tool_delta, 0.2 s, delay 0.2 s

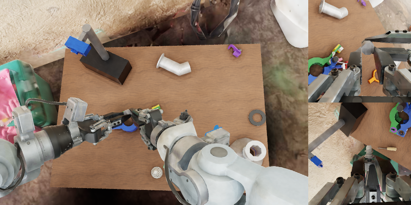R -126 679 158, -60 62 51, -1 63 -78, 16. L -145 676 152, 73 54 42, 69 -56 -46, 16. Camera 967, -11 96 26, 99 11 0

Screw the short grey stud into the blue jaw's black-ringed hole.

R500500500500500500484 L501501500500501500515
